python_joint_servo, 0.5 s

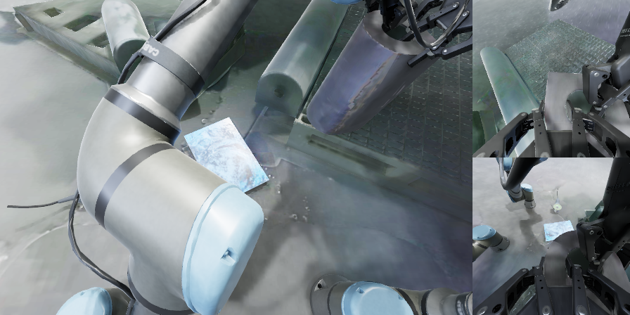R joints -100 -99 -62 -123 123 -124, 475 -367 469, -11 60 -79, 95 31 10, 47. L joints -126 -126 -32 -80 79 29, 575 -339 480, 30 -48 -82, -91 -39 -11, 48. Camera 72 2 745, 49 -3 -87, -2 -100 2
right.servo_j([-1.741, -1.728, -1.083, -2.155, 2.150, -2.170])
right.gripper.move(0.047)
left.servo_j([-2.191, -2.207, -0.561, -1.393, 1.383, 0.512])
left.gripper.move(0.048)

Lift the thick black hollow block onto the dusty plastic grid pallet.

right.servo_j([-1.747, -1.749, -1.065, -2.150, 2.151, -2.178])
right.gripper.move(0.008)
left.servo_j([-2.188, -2.239, -0.510, -1.398, 1.380, 0.514])
left.gripper.move(0.007)
